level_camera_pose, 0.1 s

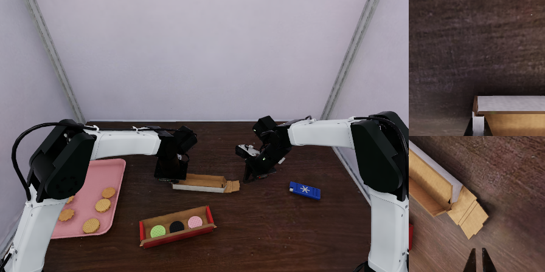R 143 616 504, -47 88 0, 76 40 51, 7. L -107 642 526, 0 96 27, 100 2 -8, 8. Camera 665, 0 64 77, 100 0 0
R536654376453588500576540551007 L473660382500596527600502492008

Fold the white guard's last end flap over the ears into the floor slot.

R537656377445583505580551531005 L473660382500596527600502492000
